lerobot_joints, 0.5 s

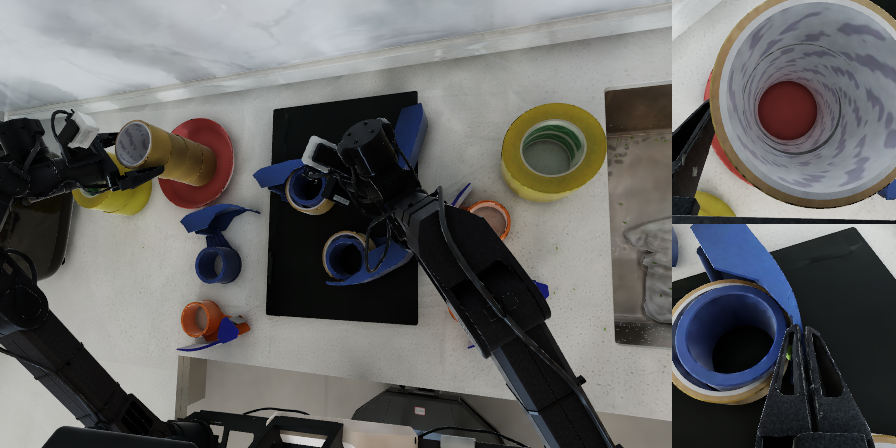R joints 31 135 -86 -32 23 -25, 469 46 75, 41 80 -45, 89 -45 0, 3. L joints 20 125 -118 44 -45 53, 511 378 151, 43 -52 -74, -72 -69 8, 100. Camera 277 -211 719, 12 34 -93, -3 -94 -34
{"right_j1.pos": 30.6, "right_j2.pos": 135.3, "right_j3.pos": -86.3, "right_j4.pos": -31.8, "right_j5.pos": 23.3, "right_j6.pos": -25.3, "right_grip.pos": 3, "left_j1.pos": 19.9, "left_j2.pos": 124.9, "left_j3.pos": -118.0, "left_j4.pos": 44.1, "left_j5.pos": -44.6, "left_j6.pos": 53.0, "left_grip.pos": 99}

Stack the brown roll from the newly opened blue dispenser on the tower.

{"right_j1.pos": 30.5, "right_j2.pos": 135.4, "right_j3.pos": -86.2, "right_j4.pos": -31.6, "right_j5.pos": 23.3, "right_j6.pos": -25.3, "right_grip.pos": 0, "left_j1.pos": 20.4, "left_j2.pos": 123.5, "left_j3.pos": -118.2, "left_j4.pos": 44.8, "left_j5.pos": -46.0, "left_j6.pos": 53.6, "left_grip.pos": 100}
